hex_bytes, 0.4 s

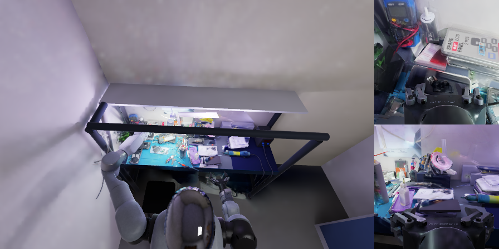R 254 1130 469, -10 29 95, 99 0 10, 102. L -362 1182 845, -12 81 57, 98 0 21, 67. Camera 1239, 2 77 64, 100 -2 0

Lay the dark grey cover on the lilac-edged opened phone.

8008008008008008000008067BA6F66BE7FBABE400
